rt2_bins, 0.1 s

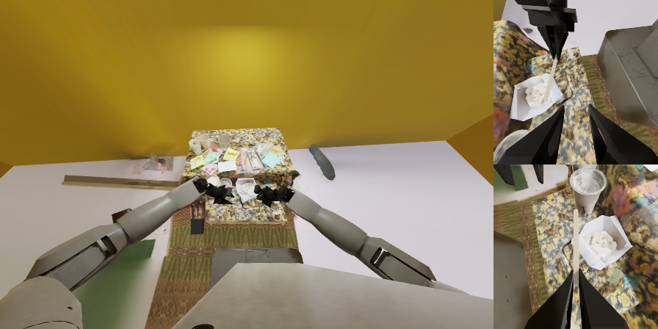R 448 -12 146, 19 60 -78, 96 -30 1, 8. L 420 145 186, -14 -72 -68, -98 19 0, 39. Base. Camera 161 59 969, 54 0 -84, 0 -100 0

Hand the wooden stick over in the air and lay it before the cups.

0 117 131 131 132 127 133 247 128 128 128 128 128 128 141 128 128 128
